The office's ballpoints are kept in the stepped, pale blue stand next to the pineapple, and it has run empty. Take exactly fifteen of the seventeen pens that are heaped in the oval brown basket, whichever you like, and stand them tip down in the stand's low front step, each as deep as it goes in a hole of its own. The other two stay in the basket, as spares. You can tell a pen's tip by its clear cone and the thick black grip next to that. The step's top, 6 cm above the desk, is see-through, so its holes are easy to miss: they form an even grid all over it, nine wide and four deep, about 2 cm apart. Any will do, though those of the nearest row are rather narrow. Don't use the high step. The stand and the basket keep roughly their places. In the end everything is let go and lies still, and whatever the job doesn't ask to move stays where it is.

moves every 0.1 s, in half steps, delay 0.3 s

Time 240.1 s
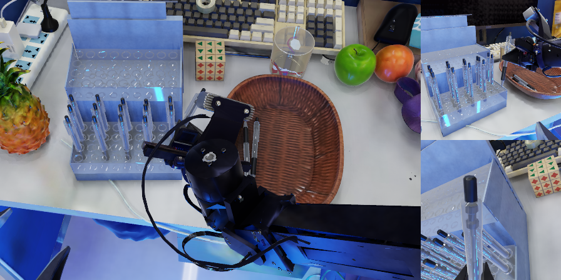C556 R497640354467528590587545518009 L456630305551502586586499449088

R496490504534500468492
R496488504534500470492
R496490506531502474492
R496490506527502475492
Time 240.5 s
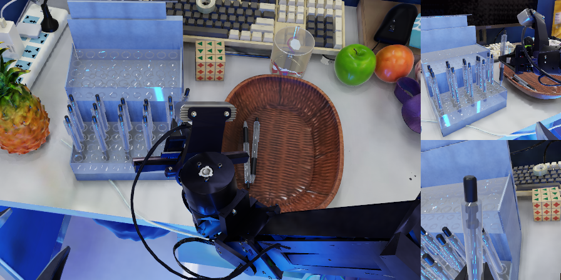C556 R495640355469518593594520528009 L456630305551502586586499449088

R494490508519502487492
R492488510510502497492
R494492506506502502492
R498494502
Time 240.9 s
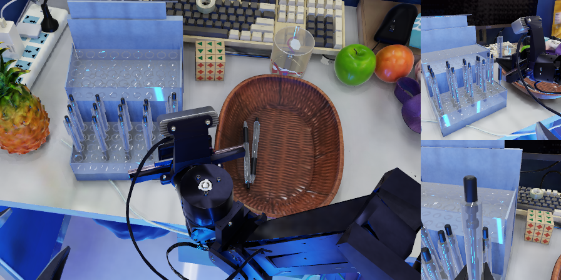C556 R494640356470509595595500530009 L456630305551502586586499449088

R502494500
R502492500
R502492500
R502494500
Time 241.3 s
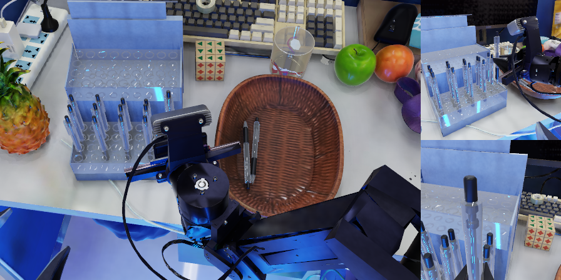C556 R493640357470508595595499530009 L456630305551502586586499449088

hold
hold
hold
hold
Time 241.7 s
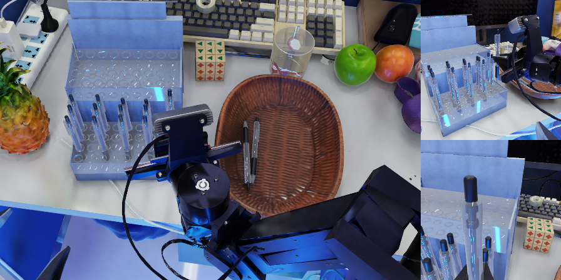C556 R493639357470506595596500530009 L456630305551502586586499449088

hold
R500506502
R500510502498502500492
R500514502
R500516502
R500522502
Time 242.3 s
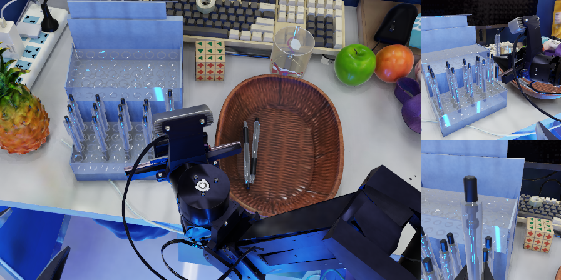C556 R493640357471507595596500529009 L456630305551502586586499449088

R500524502
R500532502
R500538502
R502540502
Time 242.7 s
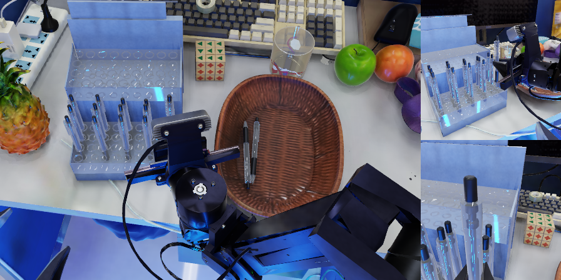C556 R493644357471507596596499529009 L456630305551502586586499449088

R502538502
R502532502
R500526502
R500514502
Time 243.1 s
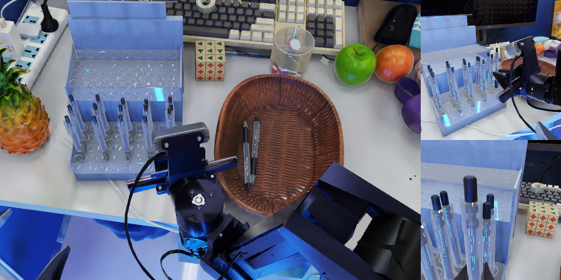C556 R493652357472507596596499529009 L456630305551502586586499449088

R500504502
R500500502500498502514
R500500502498498502513
R500500502498500500510
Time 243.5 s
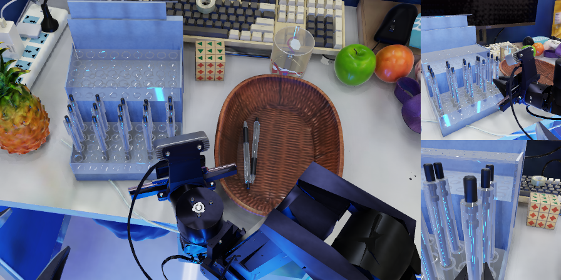C556 R493655357472507596596499528009 L456630305551502586586499449088

hold
hold
hold
R502496492
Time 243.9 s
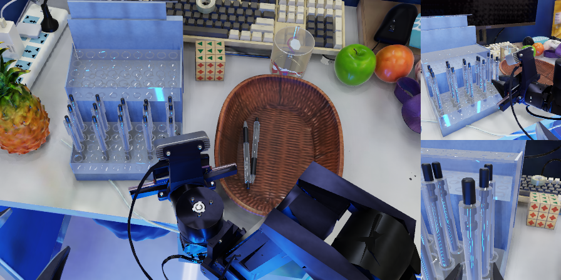C556 R493656357472508596596499528021 L456630305551502586586499449088

R505494482
R504494466
R504490458
R495478448
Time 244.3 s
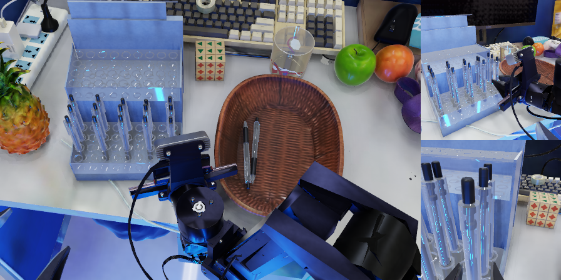C556 R493656356471508595596499529021 L456630305551502586586499449088

R487468439
R490478457
R486462467
R476438465
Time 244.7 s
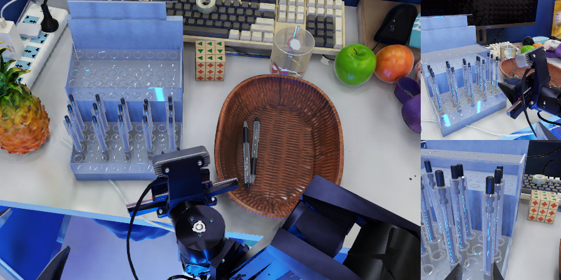C556 R492652346470507595595500530021 L456630305551502586586499449088

R475416471
R487420485
R500458498
R502490498
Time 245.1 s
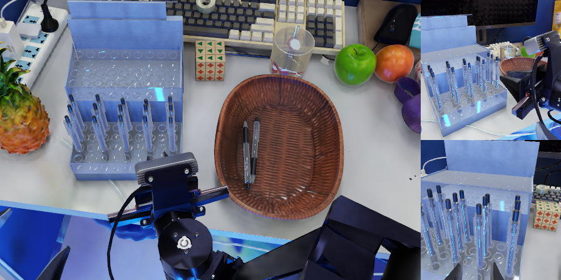C556 R487639339470506595595501530021 L456630305551502586586499449088

R502510498
R502504498
R502504498
R502504498
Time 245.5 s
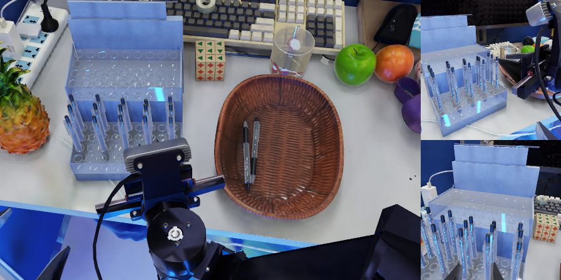C556 R487634339471507595596500529021 L456630305551502586586499449088

hold
hold
hold
hold
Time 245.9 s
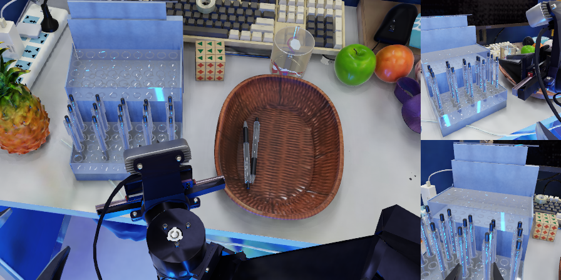C556 R487634339471507596596499529021 L456630305551502586586499449088

hold
hold
hold
hold
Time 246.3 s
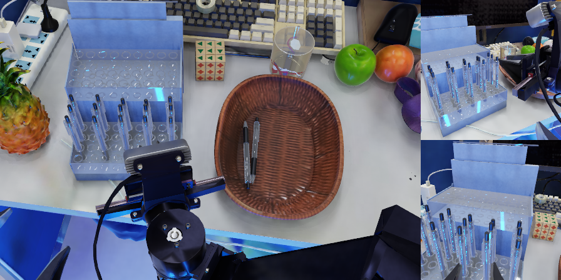C556 R487634339471508596596499529021 L456630305551502586586499449088

hold
hold
hold
hold
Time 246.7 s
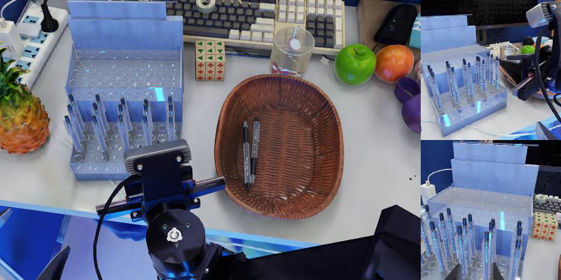C556 R487634339471508596596499529021 L456630305551502586586499449088

hold
hold
hold
hold
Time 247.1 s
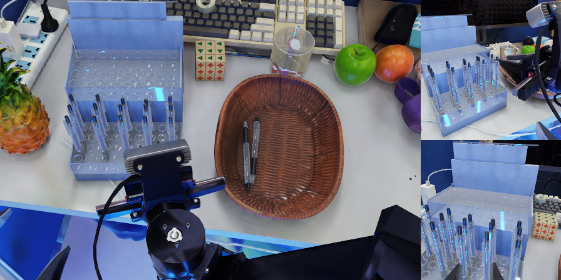C556 R487634339471508596596499529021 L456630305551502586586499449088

done
